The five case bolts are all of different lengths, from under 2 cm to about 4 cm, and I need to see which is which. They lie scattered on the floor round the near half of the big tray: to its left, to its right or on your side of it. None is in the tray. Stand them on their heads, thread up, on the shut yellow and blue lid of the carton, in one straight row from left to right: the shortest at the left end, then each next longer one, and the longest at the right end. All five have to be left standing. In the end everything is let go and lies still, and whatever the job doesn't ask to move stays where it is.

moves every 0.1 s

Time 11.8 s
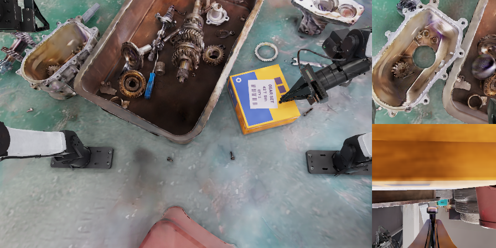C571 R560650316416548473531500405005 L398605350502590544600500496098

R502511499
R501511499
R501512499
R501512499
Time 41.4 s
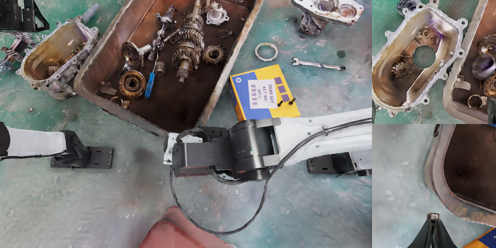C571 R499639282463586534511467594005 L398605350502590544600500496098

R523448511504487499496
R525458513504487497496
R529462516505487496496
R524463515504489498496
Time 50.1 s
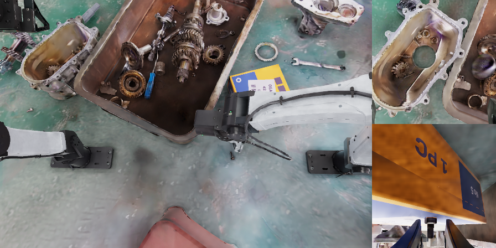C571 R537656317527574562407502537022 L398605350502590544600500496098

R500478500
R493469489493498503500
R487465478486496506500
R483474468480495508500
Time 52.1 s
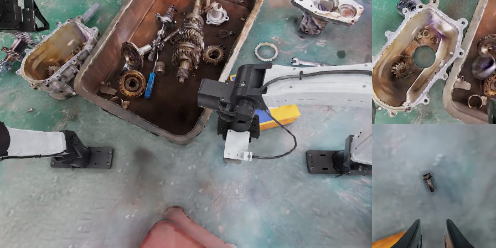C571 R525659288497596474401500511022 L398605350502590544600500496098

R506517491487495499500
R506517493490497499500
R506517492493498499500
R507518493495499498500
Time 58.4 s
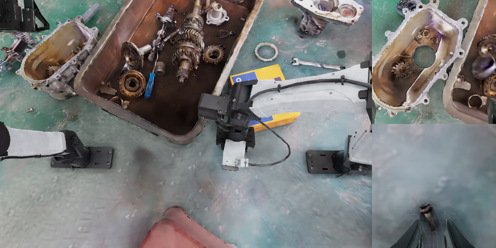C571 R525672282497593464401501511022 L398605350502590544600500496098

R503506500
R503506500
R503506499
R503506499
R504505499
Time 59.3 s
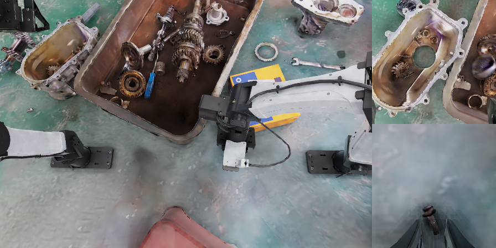C571 R526674282498593464401502511022 L398605350502590544600500496098

hold
hold
R501501500
R502503500
R502502500
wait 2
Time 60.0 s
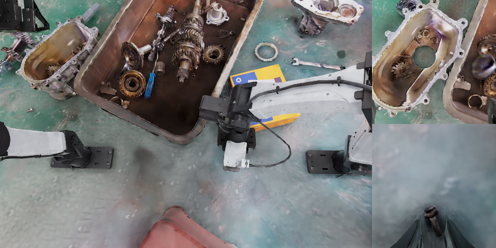C571 R526674282498593464401502511022 L398605350502590544600500496098

hold
R501501501
R501502500
R501502500
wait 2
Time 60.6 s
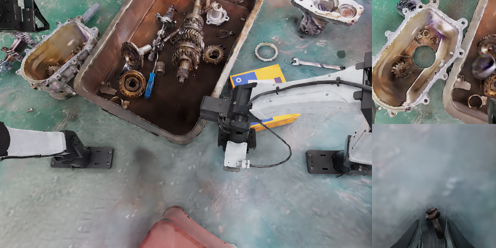C571 R526675282498593464401502511022 L398605350502590544600500496098

hold
R501501501
R501502501
R502502500
R502502500
R502502500
R502502501
R502502501
R502502501
R502502500
R502502500
R502502501500500500478
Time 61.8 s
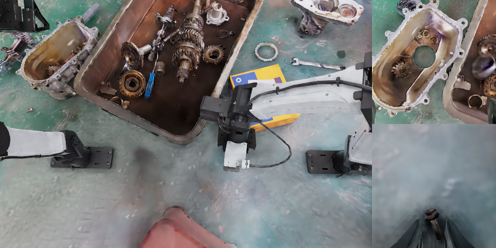C571 R526675282497593464401501511014 L398605350502590544600500496098

R502502501500500500478
R505502501501500498495
R505502500
R505502501
R505502501
R505494501
R505486501
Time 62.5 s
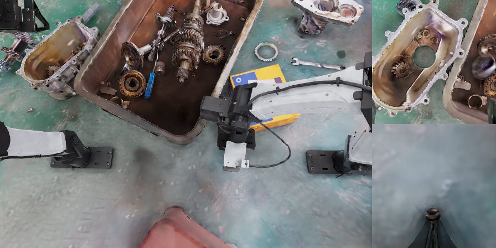C571 R526675281498593463401502511005 L398605350502590544600500496098

R503467505509500498496
R499449509518500500496
R491435519526500504496
R491431526529501505496
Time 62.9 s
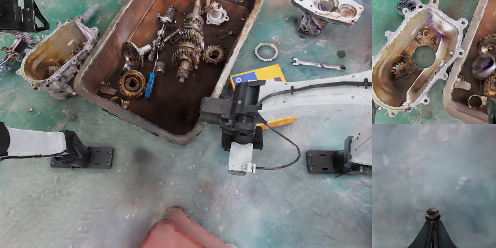C571 R530663282505597475401508509005 L398605350502590544600500496098

R499438537530503504496
R505444544531503503496
R508453545532503502496
R508459544533502502496
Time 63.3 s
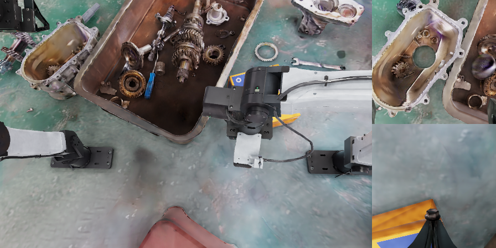C571 R533650291508600500401508511005 L398605350502590544600500496098

R511466541533502502496
R512468539532502502496
R515471538532502501496
R519476536532502500496
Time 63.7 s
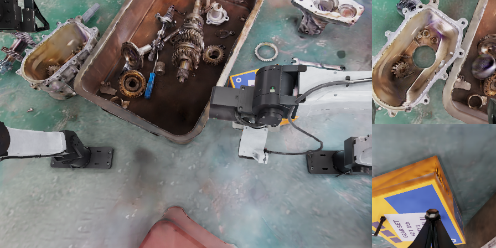C571 R537644301509596527401506513005 L398605350502590544600500496098

R522482534533502498496
R521483532533502499496
R518483531533502500496
R517483530533502501496
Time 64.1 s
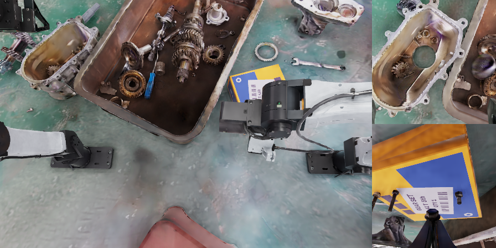C571 R544644308515584551402509515005 L398605350502590544600500496098

R516484527533502501496
R514485525533502501496
R511485523533502502496
R508485520532502503496
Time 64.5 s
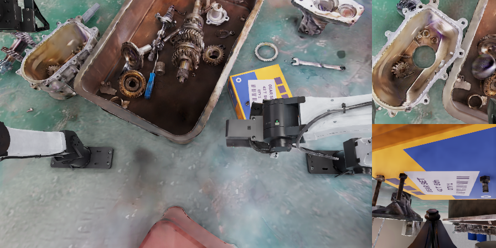C571 R550645313519567572402509518005 L398605350502590544600500496098

R504485516526501503496
R501488514525500503496
R501491512524500502496
R500492510524500501496
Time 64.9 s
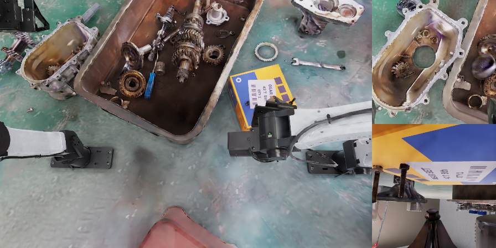C571 R552645315521551583402507520005 L398605350502590544600500496098

R498492509523500502496
R498492509522499503496
R497492507518498504496
R495490506513498504496
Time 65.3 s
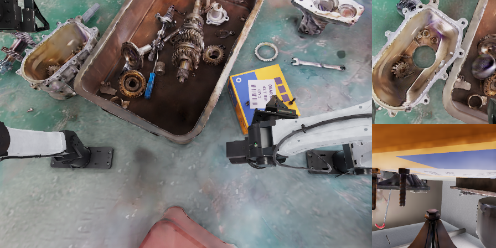C571 R554646317523538590403506523005 L398605350502590544600500496098

R494488504509497504496
R494489503507497503496
R495489503506497502496
R495490503506497502496
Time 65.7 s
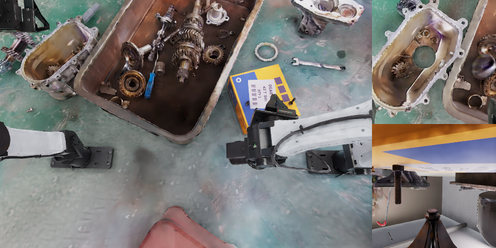C571 R553646317522535591403503523005 L398605350502590544600500496098

R496491502505498501496
R497494501503498501496
R497496500
R498498500
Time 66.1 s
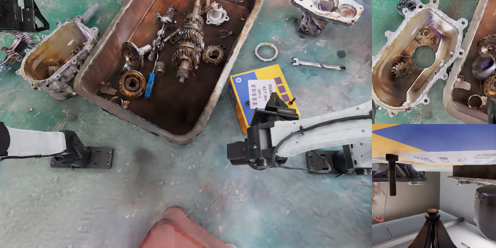C571 R552644318520531593402502521005 L398605350502590544600500496098

hold
hold
hold
R500509500
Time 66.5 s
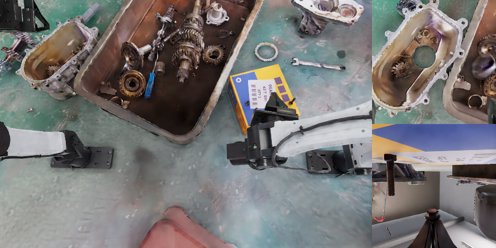C571 R552644318520532593402500521005 L398605350502590544600500496098

R500517499
R503517499
R505519499500500495496
R505519499500501496496
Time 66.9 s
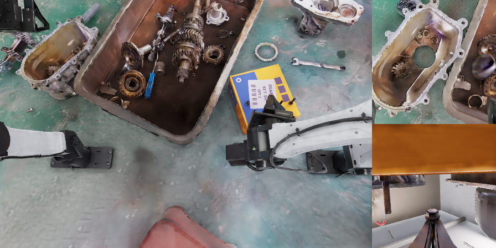C571 R551647318519532593402498520005 L398605350502590544600500496098

R505518499500501496496
R505516499
R504514499
R504514499
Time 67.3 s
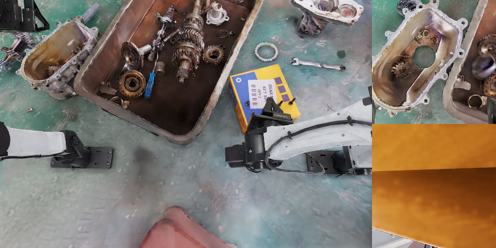C571 R552651318519531593402499521005 L398605350502590544600500496098

R505514499
R505513500
R505512500
R505510500
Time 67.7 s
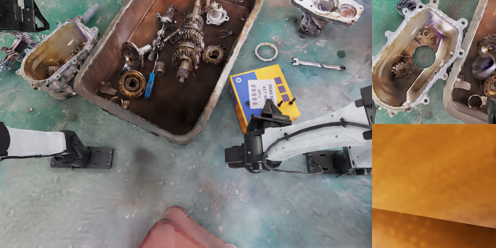C571 R552654317519532593402499521005 L398605350502590544600500496098

R505508500499500497496
R505507500499500497496
R505505500499501497496
R505504500499501496496
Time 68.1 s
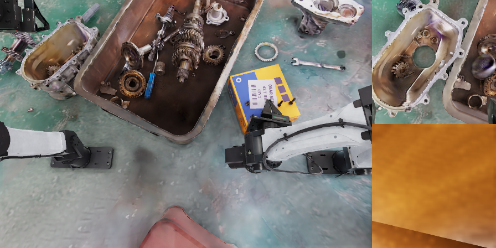C571 R552654317519532593402498520005 L398605350502590544600500496098

R504504500499501497496
R504504500499501497496
R504504500
R504503500
R503503500
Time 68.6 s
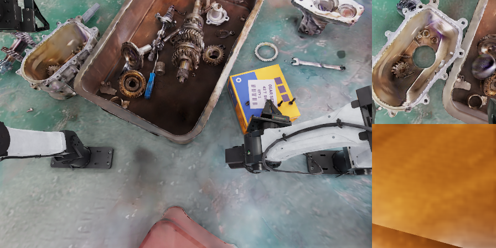C571 R552655318519531593402499520005 L398605350502590544600500496098

R503503499
R503503499
R502503499
R502503499
R502503499
R501501500499500500518
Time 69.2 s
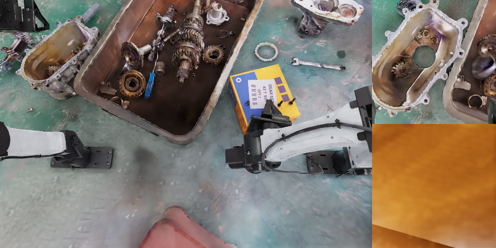C571 R552655317520531593402501520007 L398605350502590544600500496098

R499499500499500500518
R498498500500500500513
R495496501
R494496501
R494496501
R494496501
R494496501
R494496501
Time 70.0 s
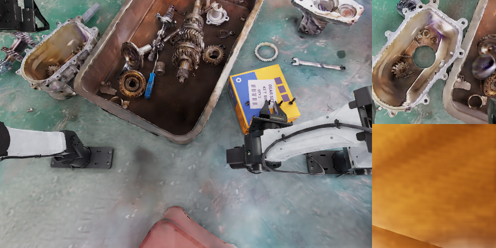C571 R553656317521532592402503521022 L398605350502590544600500496098

R494496501
R495496501
R496496501
R497497501
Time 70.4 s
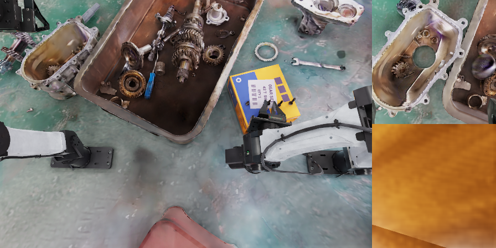C571 R553655317521532592402502521022 L398605350502590544600500496098

R497497501
R498498500
R499498500
hold
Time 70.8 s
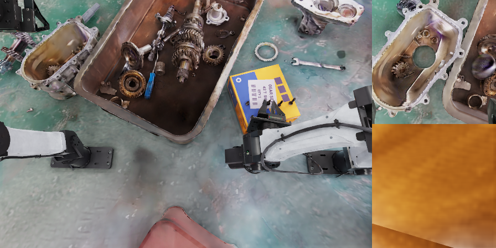C571 R552655317520532593402502521022 L398605350502590544600500496098

hold
hold
R500494500 L487499493498494497460
R500489500 L474499486497488494460
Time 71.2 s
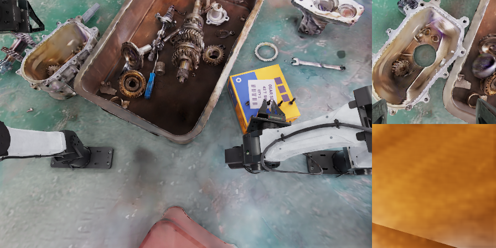C571 R552655317520531593402502521022 L396605348501591542600499500068

R500487500 L472498485497488493460
R500483500 L472499487498488493463
R500480500 L472502486498488492475
R500482500 L476503489498489492493
